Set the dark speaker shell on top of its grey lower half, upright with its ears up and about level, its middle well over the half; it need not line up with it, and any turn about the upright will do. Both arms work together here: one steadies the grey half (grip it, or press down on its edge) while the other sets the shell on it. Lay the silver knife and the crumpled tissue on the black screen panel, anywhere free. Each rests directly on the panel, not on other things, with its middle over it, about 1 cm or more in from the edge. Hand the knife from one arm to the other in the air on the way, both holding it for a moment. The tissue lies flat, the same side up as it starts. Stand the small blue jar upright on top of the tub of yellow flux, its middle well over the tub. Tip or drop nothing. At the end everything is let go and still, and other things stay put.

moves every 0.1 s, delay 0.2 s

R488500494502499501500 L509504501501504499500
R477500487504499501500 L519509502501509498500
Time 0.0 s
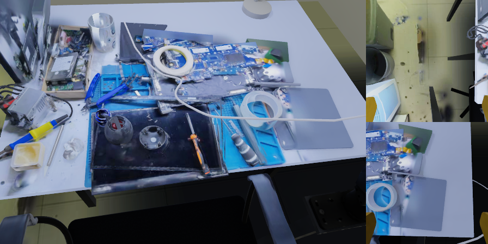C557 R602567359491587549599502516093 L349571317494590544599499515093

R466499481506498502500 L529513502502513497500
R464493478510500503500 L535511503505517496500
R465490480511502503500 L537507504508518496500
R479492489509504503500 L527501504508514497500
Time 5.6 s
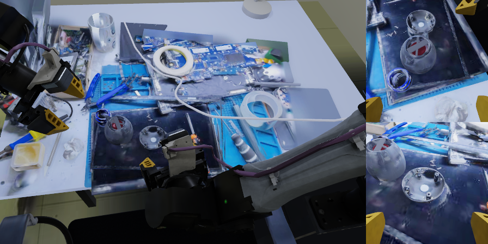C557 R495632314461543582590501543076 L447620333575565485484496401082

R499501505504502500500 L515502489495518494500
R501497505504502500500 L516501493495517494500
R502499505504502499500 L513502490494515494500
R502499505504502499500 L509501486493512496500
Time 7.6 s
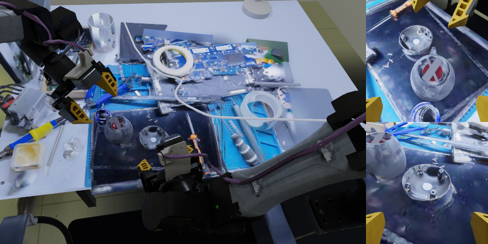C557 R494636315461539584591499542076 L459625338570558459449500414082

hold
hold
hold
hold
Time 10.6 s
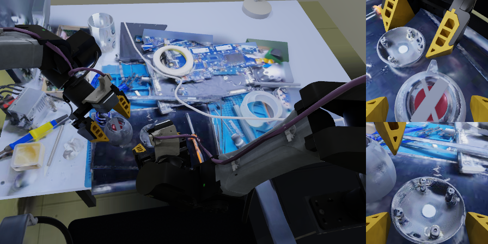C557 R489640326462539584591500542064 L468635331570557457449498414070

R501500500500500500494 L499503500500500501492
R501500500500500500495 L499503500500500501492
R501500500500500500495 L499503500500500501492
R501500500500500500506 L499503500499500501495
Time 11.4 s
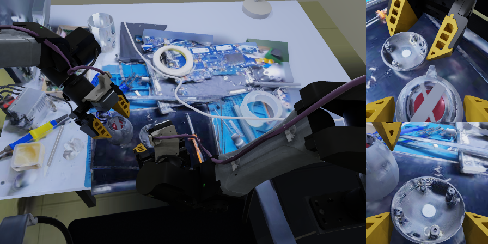C557 R488640326461539584591499542060 L468633331570557458449499414059

L517459494
L526461495
L531468495
L524479496
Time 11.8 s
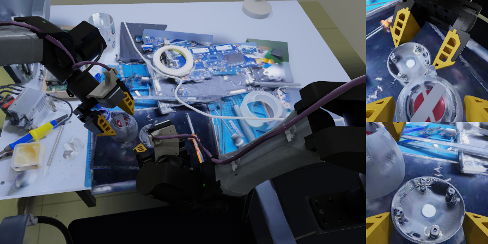C557 R488640326461539584591499542060 L473627331570558459449501414059

L522496496495499501500
L518511497493499503500
L518517500493498504500
L517519499494499504500
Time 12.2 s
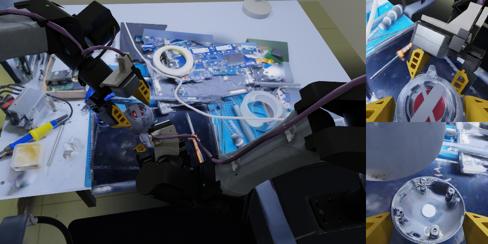C557 R488640326461539584591499542060 L482618330572557461449506414059

L512521497494499504500
L508520498494499503500
L505521499495499502500
L505522501496500502500
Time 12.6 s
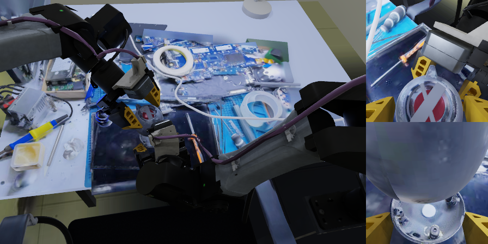C557 R488640326461539584591500542059 L487620330571558460449503414059

L505521501497500501500
L504523501497500501500
L504522500
L504521500
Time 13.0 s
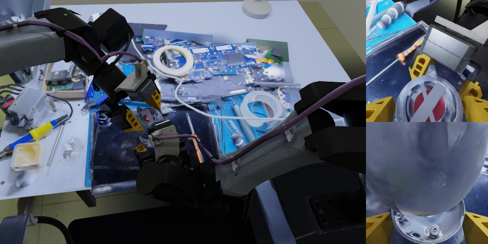C557 R488640326461539584591500542059 L487622330570558459450501414059

L503521499497500501500
L503519500497501501500
L503519500497501501500
L502518500497501501500
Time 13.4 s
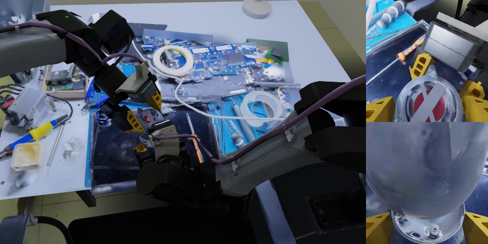C557 R488640326461539584591500542059 L487623330571558460450501414059

L503515500
L503510500
L503504500
L502498500
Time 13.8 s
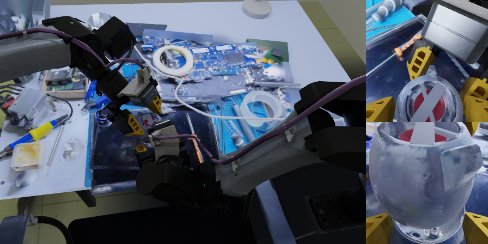C557 R488640326461539584591500542059 L487627330570559458450498414059

L501497500
L501498499
hold
hold
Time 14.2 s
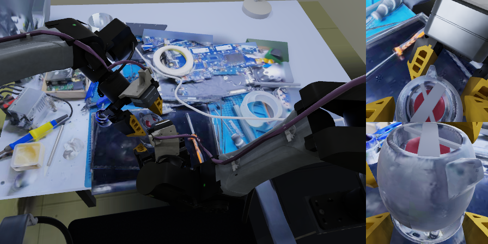C557 R488640326461539584591500542059 L488628330570559458450499414059

L500502499
L500506499
L500507499
L499508499
L499508499
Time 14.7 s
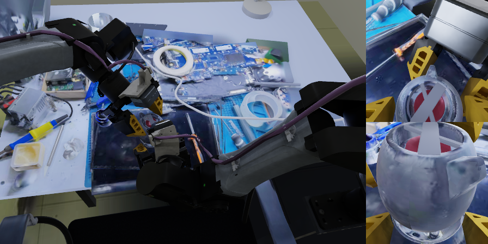C557 R488640326461539584591500542059 L488627330570558458450499414059

L499509498
L499509498499500500522
L498509498499500500522
L498509498499500501513
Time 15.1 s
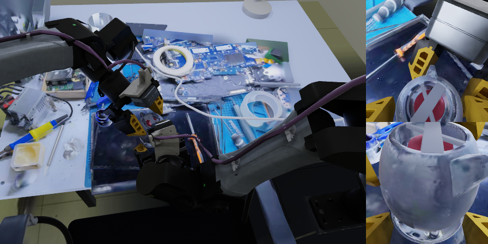C557 R488640326461539584591500542059 L488627330570558458449499414063

L498507498
L499504499
L499503499
R500500500500500500521 L496498501
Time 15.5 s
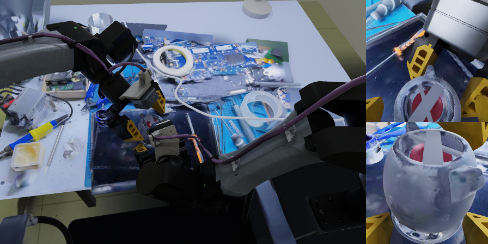C557 R488640326461539584591500542059 L488629330570558458449498414080

R500500500500500500521 L493495503
R500500500500500500512 L490491505
L487487507
R501499495 L481480509
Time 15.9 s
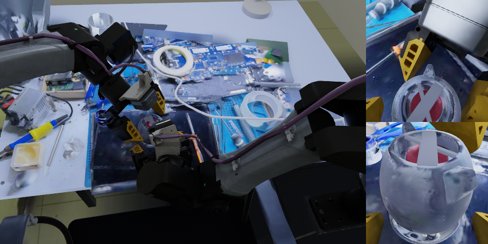C557 R489640327462538584591500542079 L488629330570558458449499414080

R503498490 L473472515
R505496486 L463468519502498505500
R507494483 L454470519503497510500
R506493484 L459481510502497512500
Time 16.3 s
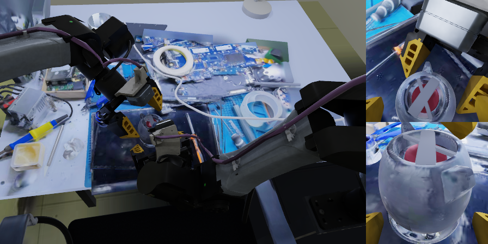C557 R489640326462539584591500542079 L485625332570558458448501415080

R508491479 L455490500504497517500
R511488475 L450494492506496521500
R510488478 L455489492508497518500
R506489485501502502500 L454482495512496517500
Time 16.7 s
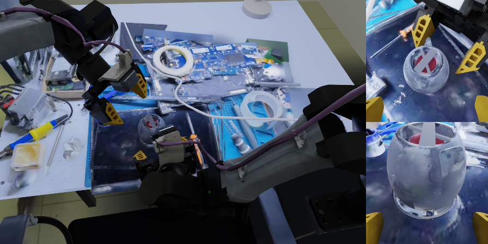C557 R491640322461540583590499543079 L475624335565565460450497413080

R502490495501503503500 L453483497515496517500
R500489499501503504500 L457489498513496515500
R499489500501503504500 L457492500515496516495
R498489499501502504500 L456496500516495517495
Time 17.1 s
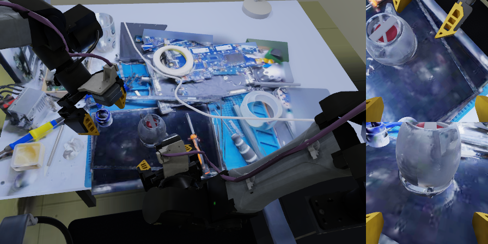C557 R493640317461541583590497544079 L463624329553577464452492413080

R498489499502502504500 L458495500514495516500
R497489499501502504500 L462492502515495514500
R496490499501501505500 L466491505514495513500
R495491499501501505500 L467493502513494513500
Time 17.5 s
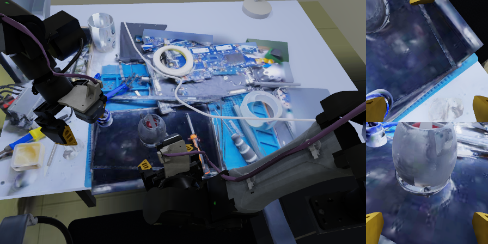C557 R495640317463541583590496542079 L451626324540587472454493412076

R494491499500501505500 L471492504512495512500
R494492499500501505500 L476490505510495509500
R494492499500500504500 L480489506510495508500
R494494500500500503500 L482489504509495507500
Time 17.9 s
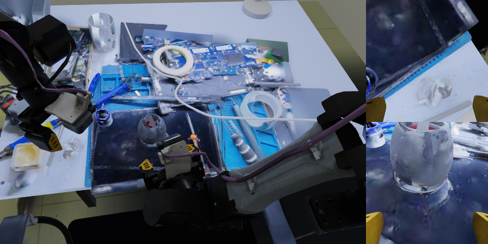C557 R495639317463540584591496542079 L445628322533592478456494411076

R495496500 L482488503508496507500
R496497500 L483487504508496506500
R498499500 L483487505508496506500
L483488503508496506500
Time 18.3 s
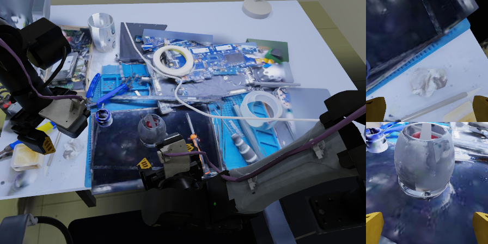C557 R494638317463539584591498541079 L441629322528594482457495410076

L485487504507496505500
L488487505506496504500
L491486507506496503500
L491486506506497503500
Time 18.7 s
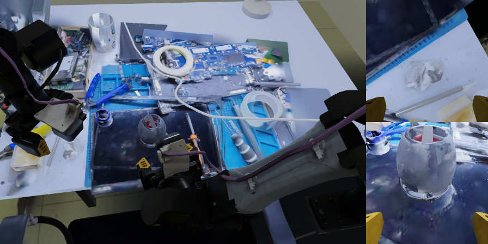C557 R493637317462539584591499541079 L438629321525595483458495409076

L491486506506497503500
L491486506505497503500
L493488504504497502500
L495493502502498502500
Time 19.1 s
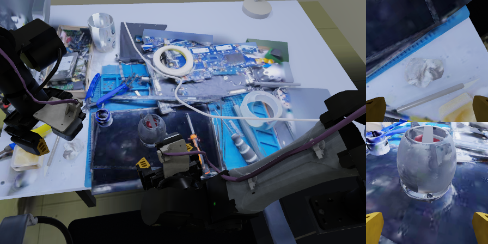C557 R493637317462539584591499541079 L438628322525596486459497409076

L496497500
L497500499
L498500498
L499500498
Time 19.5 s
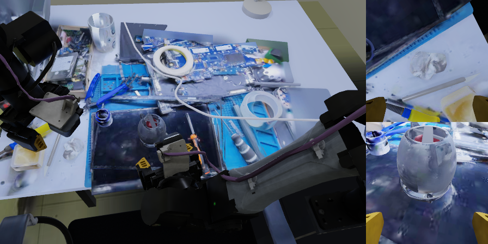C557 R493637317462539584591499541079 L437626323524597490460500408076

L499500498
hold
hold
hold
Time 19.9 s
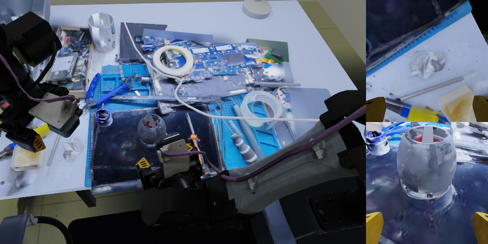C557 R493637317462539584591499541079 L436626322523597489460499408076

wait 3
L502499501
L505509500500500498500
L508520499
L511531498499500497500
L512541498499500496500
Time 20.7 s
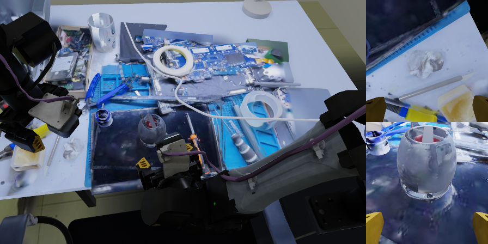C557 R493637317462539584591499542079 L436626322523597489460499408076

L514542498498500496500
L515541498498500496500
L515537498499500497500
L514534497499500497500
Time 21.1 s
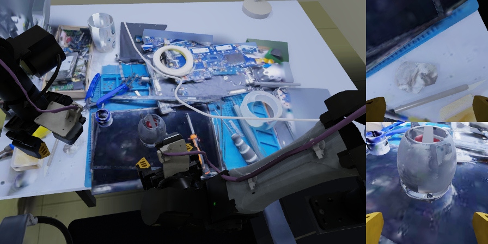C557 R493637317462539584591499542079 L437633322524596489461499408076

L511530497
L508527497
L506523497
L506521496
